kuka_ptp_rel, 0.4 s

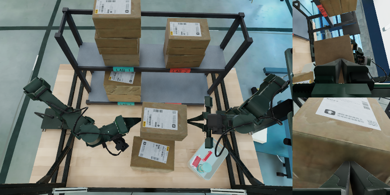R joints 42 69 75 -34 45 5, -122 -133 374, 13 93 -34, 97 -4 26, 0. L joints -36 84 68 10 -62 96, -116 58 371, 42 -90 -5, -16 -13 98, 0. Camera -331 45 1028, 43 -2 -90, 0 -100 3

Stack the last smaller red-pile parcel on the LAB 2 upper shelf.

R: PTP_REL {A1 -12.22, A2 -6.17, A3 7.57, A4 -6.57, A5 -10.71, A6 -7.70}
L: PTP_REL {A1 10.50, A2 -1.82, A3 5.28, A4 1.52, A5 9.26, A6 4.04}
